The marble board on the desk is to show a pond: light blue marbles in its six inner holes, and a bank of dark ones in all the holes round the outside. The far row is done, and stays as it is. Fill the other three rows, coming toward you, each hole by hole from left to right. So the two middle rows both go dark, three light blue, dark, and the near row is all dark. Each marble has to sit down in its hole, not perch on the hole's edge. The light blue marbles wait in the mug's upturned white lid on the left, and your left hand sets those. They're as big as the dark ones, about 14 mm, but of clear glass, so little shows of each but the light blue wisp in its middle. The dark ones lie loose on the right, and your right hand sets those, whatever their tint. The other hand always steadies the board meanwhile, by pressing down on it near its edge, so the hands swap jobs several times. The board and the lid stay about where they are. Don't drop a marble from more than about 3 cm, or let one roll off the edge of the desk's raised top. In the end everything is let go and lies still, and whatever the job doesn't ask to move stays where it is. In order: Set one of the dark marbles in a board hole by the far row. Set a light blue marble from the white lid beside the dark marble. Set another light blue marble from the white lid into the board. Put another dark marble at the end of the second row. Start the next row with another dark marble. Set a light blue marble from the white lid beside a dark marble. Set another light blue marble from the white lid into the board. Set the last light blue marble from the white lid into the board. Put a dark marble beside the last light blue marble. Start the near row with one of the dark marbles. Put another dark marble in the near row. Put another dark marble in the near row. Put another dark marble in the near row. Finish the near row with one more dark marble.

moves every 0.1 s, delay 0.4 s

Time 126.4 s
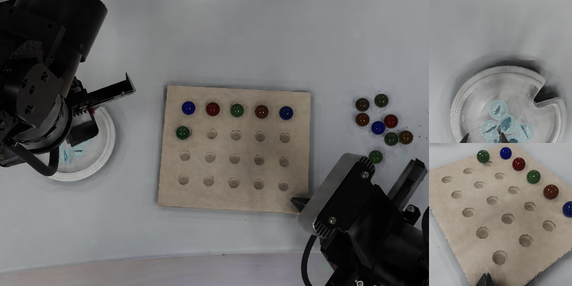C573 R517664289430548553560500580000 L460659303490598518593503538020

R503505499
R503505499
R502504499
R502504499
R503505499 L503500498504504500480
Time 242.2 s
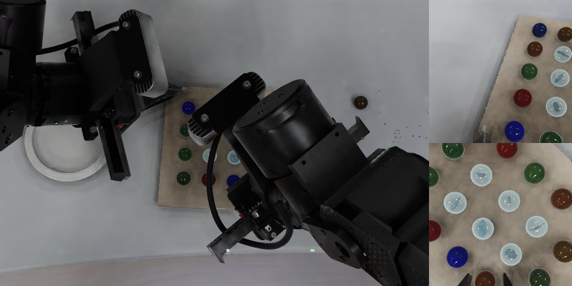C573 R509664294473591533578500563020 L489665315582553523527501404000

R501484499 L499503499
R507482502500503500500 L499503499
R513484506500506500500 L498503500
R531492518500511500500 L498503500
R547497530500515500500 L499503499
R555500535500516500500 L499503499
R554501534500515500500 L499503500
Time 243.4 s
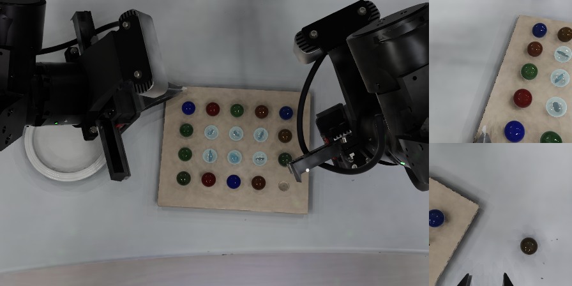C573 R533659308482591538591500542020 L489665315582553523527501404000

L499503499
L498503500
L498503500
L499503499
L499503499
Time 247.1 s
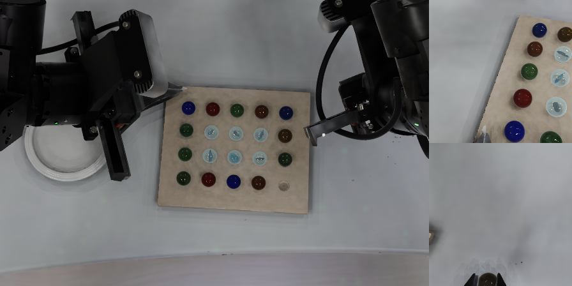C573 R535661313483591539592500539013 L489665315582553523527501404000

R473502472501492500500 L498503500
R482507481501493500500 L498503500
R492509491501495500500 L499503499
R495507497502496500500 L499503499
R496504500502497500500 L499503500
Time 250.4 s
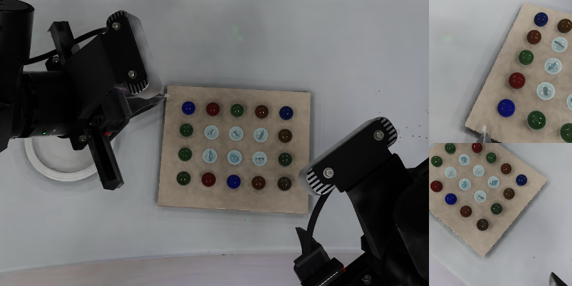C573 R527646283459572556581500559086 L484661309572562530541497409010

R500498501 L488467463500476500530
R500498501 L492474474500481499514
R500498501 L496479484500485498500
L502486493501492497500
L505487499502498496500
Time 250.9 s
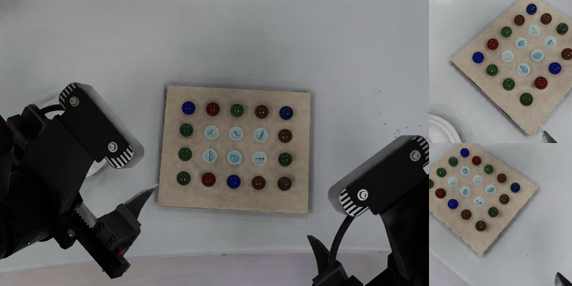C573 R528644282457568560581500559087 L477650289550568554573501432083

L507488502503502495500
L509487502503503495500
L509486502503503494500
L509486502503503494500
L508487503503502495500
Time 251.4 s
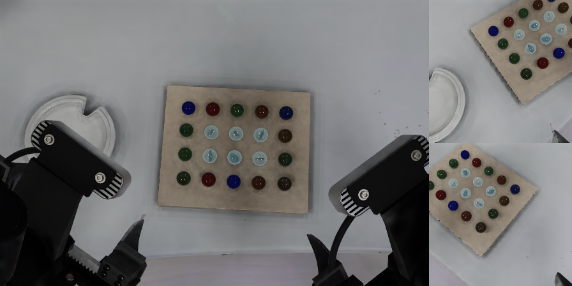C573 R528644283456567560581500559087 L474648284538571560583502444087

L505491503503501497500
L503495501
L502498500
hold
hold
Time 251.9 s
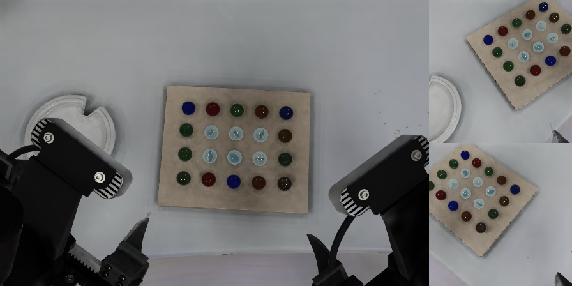C573 R528644283456567560581500559087 L475645285542568560582500442087

hold
hold
hold
hold
hold
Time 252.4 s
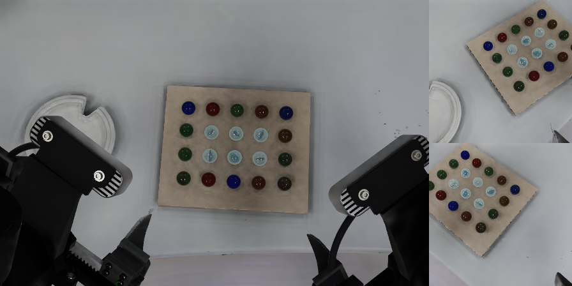C573 R528644283456567560581500559087 L476644285543567561582500442087

hold
hold
hold
hold
hold
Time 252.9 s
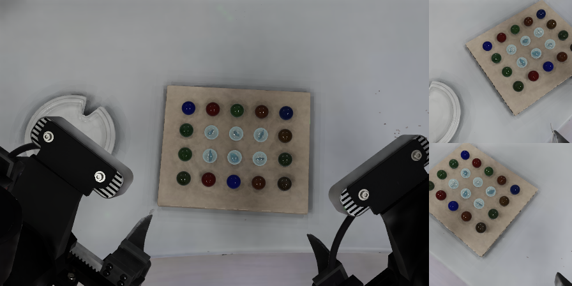C573 R528644283456567560581500559087 L476644285543567561582500442087

hold
hold
hold
hold
hold
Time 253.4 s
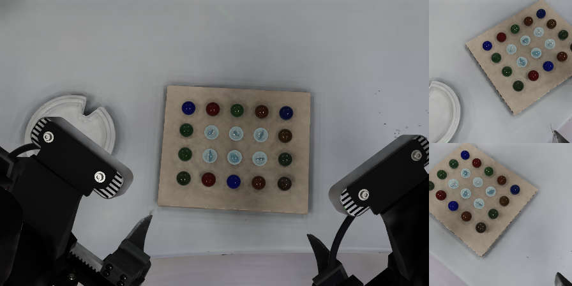C573 R528644283456567560581500559087 L476644285543567561582500442087

done
